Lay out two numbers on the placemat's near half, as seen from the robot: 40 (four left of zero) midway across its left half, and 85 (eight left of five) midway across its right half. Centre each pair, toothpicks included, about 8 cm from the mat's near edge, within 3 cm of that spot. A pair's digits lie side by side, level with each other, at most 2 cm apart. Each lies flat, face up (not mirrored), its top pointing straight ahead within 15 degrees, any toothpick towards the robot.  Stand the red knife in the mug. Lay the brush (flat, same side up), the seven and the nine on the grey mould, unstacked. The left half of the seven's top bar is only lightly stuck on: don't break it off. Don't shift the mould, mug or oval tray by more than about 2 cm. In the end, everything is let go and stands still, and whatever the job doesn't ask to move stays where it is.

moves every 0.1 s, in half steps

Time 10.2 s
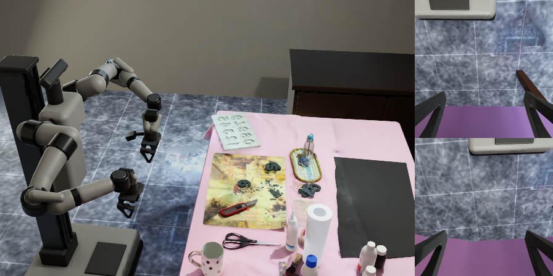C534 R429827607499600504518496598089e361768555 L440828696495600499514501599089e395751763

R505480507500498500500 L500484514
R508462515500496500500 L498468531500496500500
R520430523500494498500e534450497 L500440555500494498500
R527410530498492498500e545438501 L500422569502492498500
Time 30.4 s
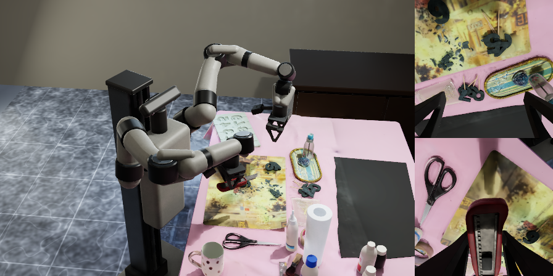C534 R521779585498600502459497591037e469717530 L572771652500600500539500592089e510703690

R489492488519538513490e465506476
R487490482525548517490e454508471
R488486477528558522490e445510468
R489482471532566527490e437512467
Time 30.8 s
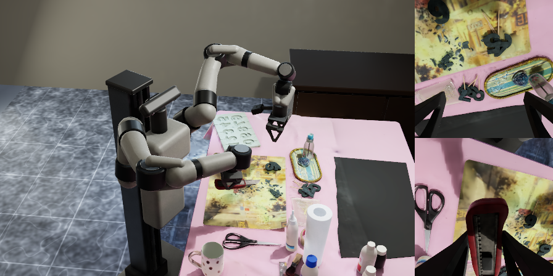C534 R519776583489596525495474597037e460718525 L572771652500600500539500592089e510703690

R490478463532572531490e431512469
R492478451533576535490e423512472
R492474444538578539490e418510478
R493474436539578541490e414508483
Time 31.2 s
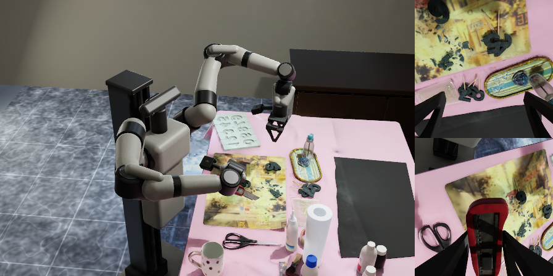C534 R518770575489581557552456573037e445720520 L572771652500600500539500592089e510703690

R493476426539578543490e414508491
R491476420543576546490e413506496
R486478416543572546490e416504504
R481484412543568543490e420500509
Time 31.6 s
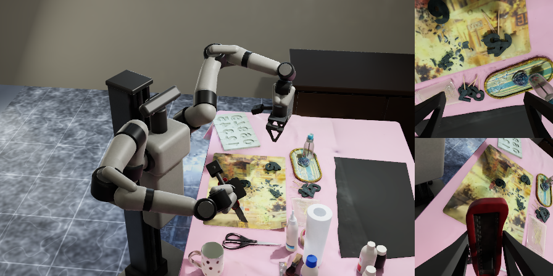C534 R518764559506557582591463520037e429721520 L572771652500600500539500592089e510703690

R476484416544562540490e425498515
R472488421543554538490e433496517
R470488431539546533490e442496519
R469490441534540527490e450494519
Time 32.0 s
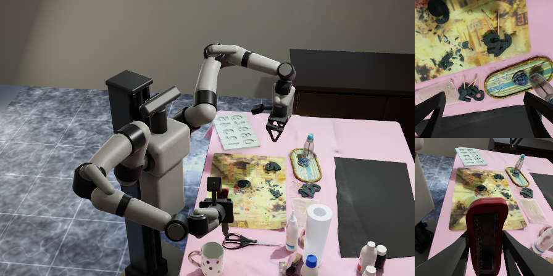C534 R514761543528536589596487475037e417721523 L572771652500600500539500592089e510703690

R472492451530530520490e460494517
R477494468522520514490e472496513
R484496482514512509490e483498507
R491500494506504505490e491498504
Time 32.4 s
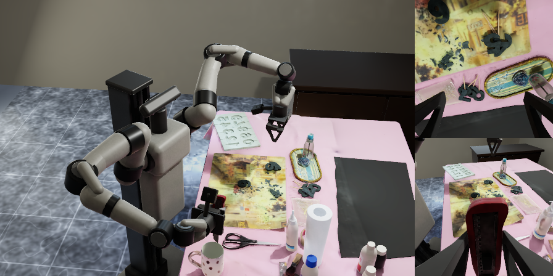C534 R511760536539527588592499460037e412720525 L572771652500600500539500592089e510703690

R495500504
R497498507
R496498505
R497498507
R497498507
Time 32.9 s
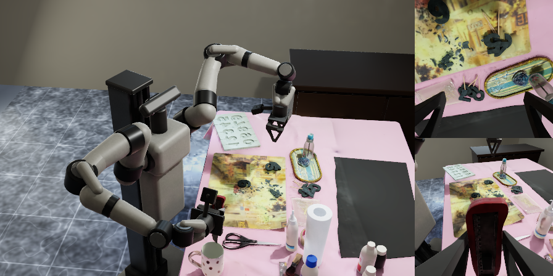C534 R510760536539526588592500460037e411720525 L572771652500600500539500592089e510703690

R496500505
R498500504
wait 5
R499510498
R498520497
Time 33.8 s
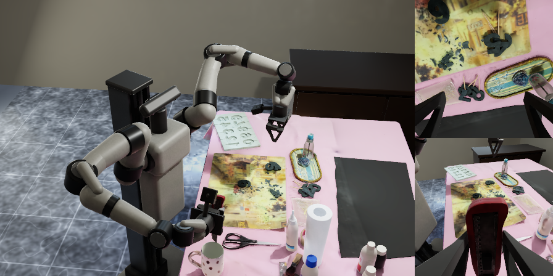C534 R510760537538526589592500461037e412720525 L572771652500600500539500592089e510703690

R498528494
R499530491498500497490
R498530487
R498528487
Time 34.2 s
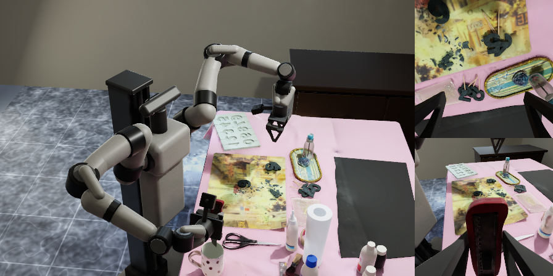C534 R509765536537525589592499462037e413722524 L572771652500600500539500592089e510703690

R499528488
R499530488
R499530488
R499530486
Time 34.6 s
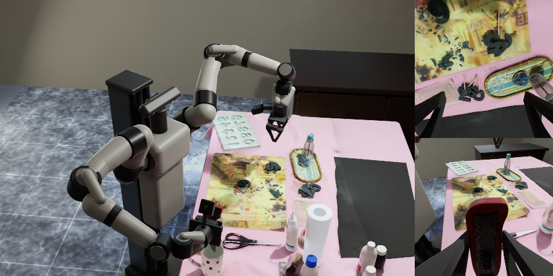C534 R508770535537525590593500462037e414724522 L572771652500600500539500592089e510703690

R501528487
R501528487
R501530487
R501530487
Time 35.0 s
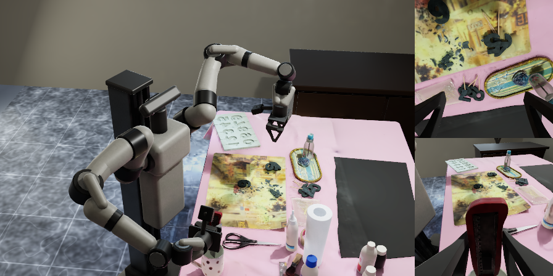C534 R508775534537525590593499462037e415726521 L572771652500600500539500592089e510703690

R501530487
R501530487
R501530487
R501530487
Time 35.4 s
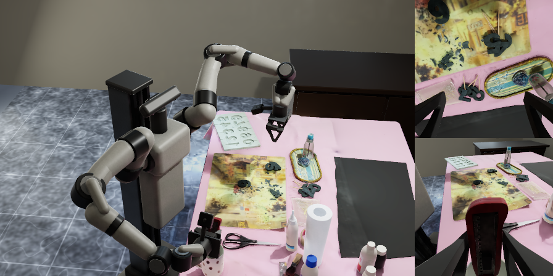C534 R508781532537525590593500462037e417728520 L572771652500600500539500592089e510703690

R501528487
R501528487
R499526488
R501524487
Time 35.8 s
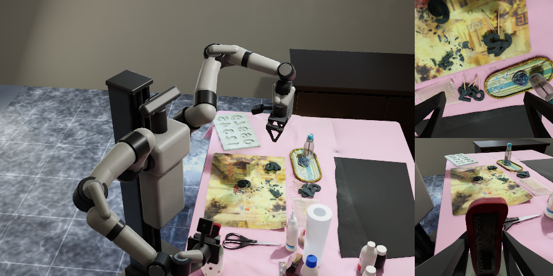C534 R507785531537525590593500462037e418731518 L572771652500600500539500592089e510703690

R503516490
R503508493
R503502493
R503502493
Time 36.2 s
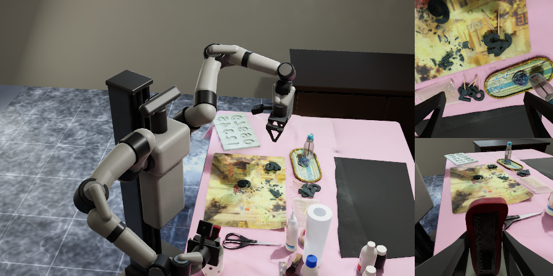C534 R507787531537525590593500462037e418731518 L572771652500600500539500592089e510703690

R503502493497502500522
R503502493497502500522
R501502494499502498517
hold
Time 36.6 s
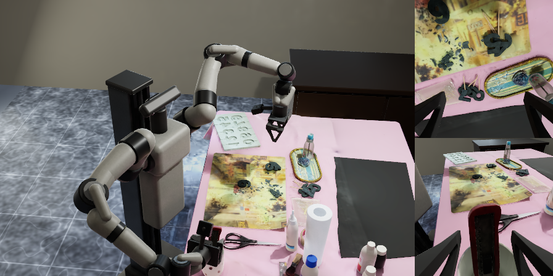C534 R507787530537525589592499462057e418731518 L572771652500600500539500592089e510703690

hold
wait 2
R497492492
R495482486
R490464475
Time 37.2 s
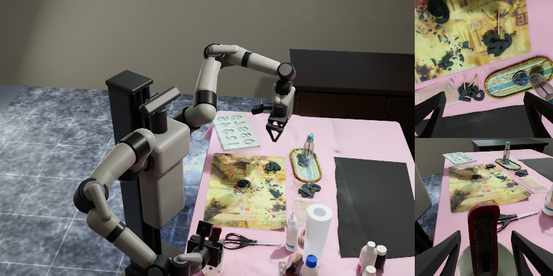C534 R507785529537525589592499462057e418731518 L572771652500600500539500592089e510703690

R483452463
R482446454498504501500
R483450453498508501500
R484452447500520500500
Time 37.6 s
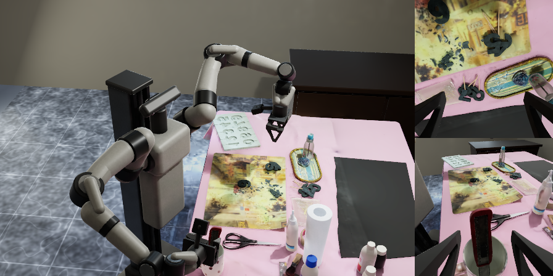C534 R504776521542526587590499457057e415727521 L572771652500600500539500592089e510703690

R485454442501530502500
R487456438501536502500
R490454438500538500500
R488458439500538500500
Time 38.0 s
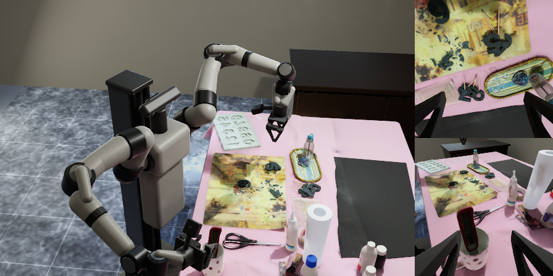C534 R502767508562526574577499436057e409722525 L572771652500600500539500592089e510703690

R488458442500536500500
R494474467501520502500
R497488492
R501498504
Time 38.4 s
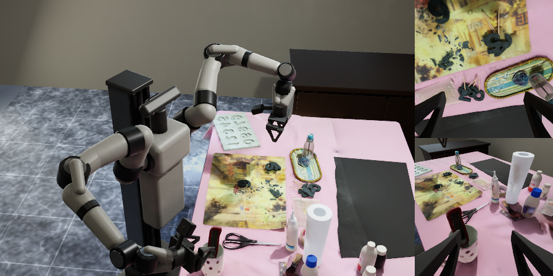C534 R501763501571527565568498427057e405719528 L572771652500600500539500592089e510703690

R502498506
R501498504
R501498504
R501498504
R501500504
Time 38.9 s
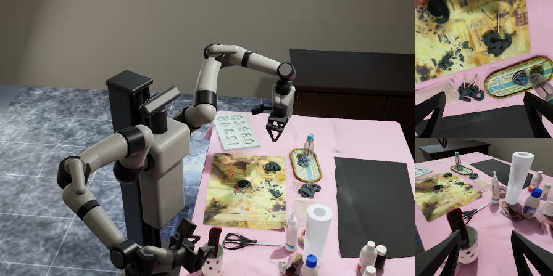C534 R501763501571527565568499427057e405719528 L572771652500600500539500592089e510703690

hold
hold
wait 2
L500508503500498500500e500502500
L503530510501494502500e502508503
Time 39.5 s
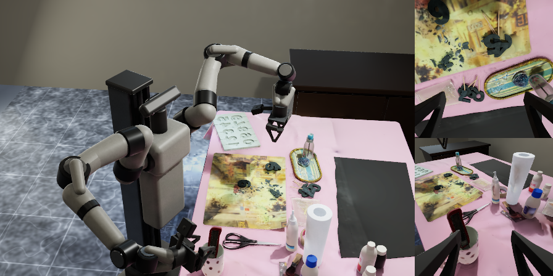C534 R501762502571527566568499427057e405719528 L572772653500600501538499592089e511704690

L504558519501492502500e504518509
L504582519502492499500e508526514
L502594516503494498500e508530514
L497596507503500498500e511532512
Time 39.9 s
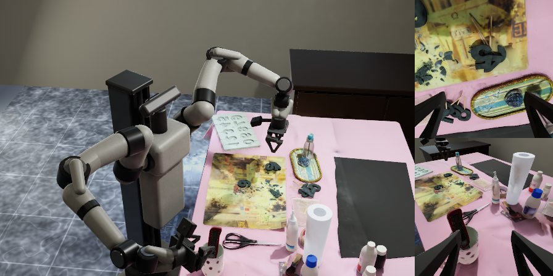C534 R501762502571527566568499427057e405719528 L572790659499600505532496595089e512708692

L492592499502506496500e511530509
L490580493501510494500e509526506
L492560489499510496500e508520504
L496534488498508497500e506512501
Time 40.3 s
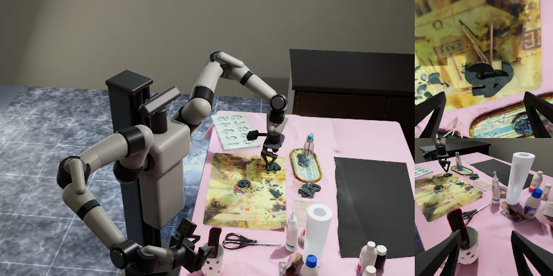C534 R501762502571527566568499427057e405719528 L569806660500600507536494593089e514713693

L500510490e503504500
L504498492
L503496493
L501498494
L501498494
L501496494
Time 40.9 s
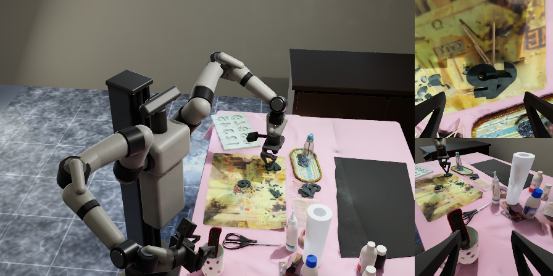C534 R501762502571527566568499427057e405719528 L570807659501600506537494593089e514713693

L501498494
hold
hold
hold
L500508500502500499469
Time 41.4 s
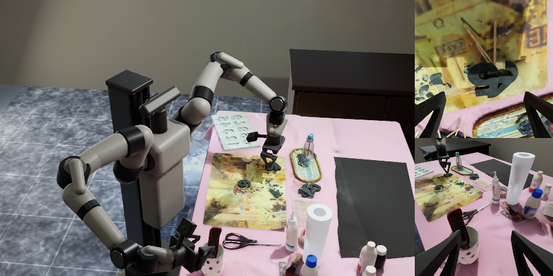C534 R501762502571527566568499427057e405719528 L570807658502600506538494592082e514713693

L500516500502500499469
L497520502502500499483
L498516504
L495516504
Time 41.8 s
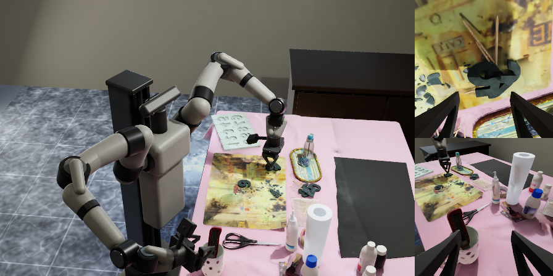C534 R501762502571527566568499427057e405719528 L571808658504600506538493592058e514714693

L495518504
L495520504
L495518504
L496516505
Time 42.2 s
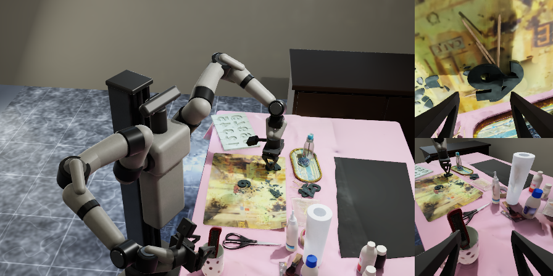C534 R501762502571527566568499427057e405719528 L570811658504600506538493592058e515714693

L495516506
L496518505
L496518505
L496516505
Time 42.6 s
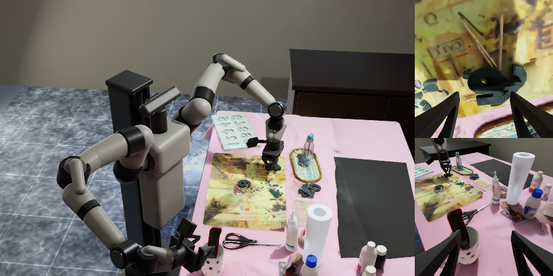C534 R501762502571527566568499427057e405719528 L570813658504600506538493592058e516715693

L497516507
L496514508
L496514508
L499514508
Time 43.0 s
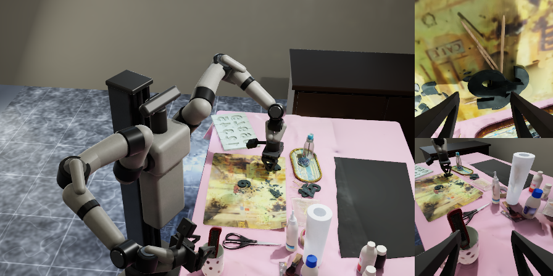C534 R501762502571527566568499427057e405719528 L570814658504600505538494592058e516715693

L497516507
L497518510
L497514510
L497510510
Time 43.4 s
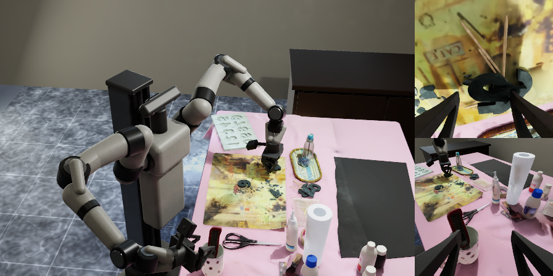C534 R501762502571527566568499427057e405719528 L570816657504600505538494592058e517716693

L499506508
L499506508
L497506510
L499506508
L499506508
L499504506
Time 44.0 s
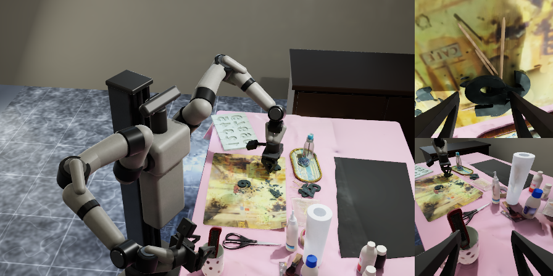C534 R501762502571527566568499427057e405719528 L570816658503600506538493592058e517716693

hold
hold
hold
L500500500500498500479
L500500500500498500479
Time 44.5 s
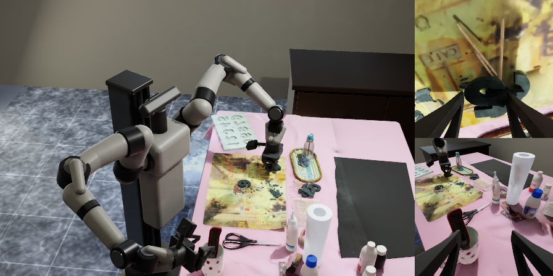C534 R501762502571527566568499427057e405719528 L570816659503600506538493592046e517716693

L501500502502500499490
L501500502502500499494
L500500500500500500494
L499500498500500500494
L500490500500500500504
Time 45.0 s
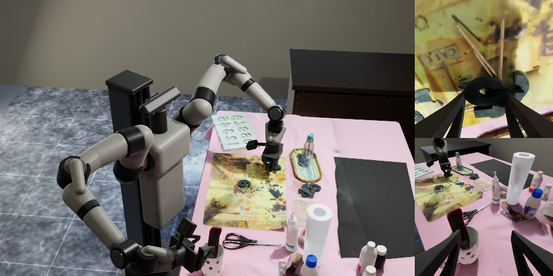C534 R501762502571527566568499427057e405719528 L570816659503600506537493592044e517716693

L500480500
L498462494
L499446488
L486434468
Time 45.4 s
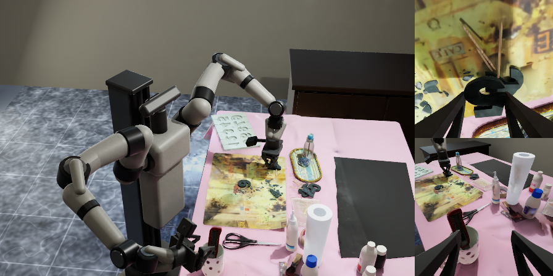C534 R501762502571527566568499427057e405719528 L569810658502600507536493593044e515714693

L471432454
L481456467
L499480491
L502494503
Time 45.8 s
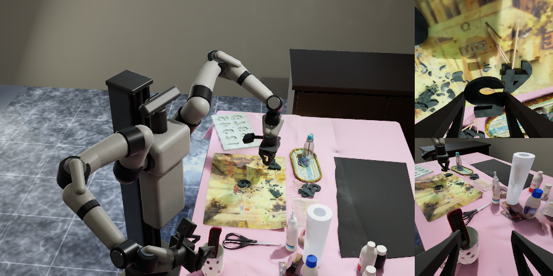C534 R501762502571527566568499427057e405719528 L565803652502600506537494593044e512712694

L501496502
hold
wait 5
L500502490499500498500e500502500
L496508461492500499500e507508500
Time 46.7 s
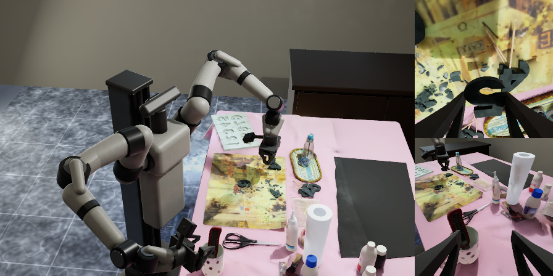C534 R501762502571527566568499427057e405719528 L566803652503600506537493593044e512712694

L488514415483500497500e516516498
L474518373477500499500e526524496
L462514349476500500500e533526488
L451508340476500500500e539524482
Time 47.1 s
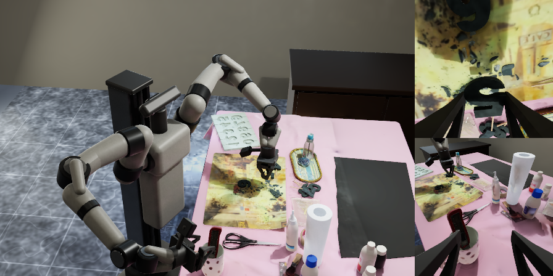C534 R501762502571527566568499427057e405719528 L561807629505600493535505594044e517716692

L429506341481500504500e542520472
L411506357487500507500e543514464
L406502378495500506500e542506455
L405500403504500505500e536498451
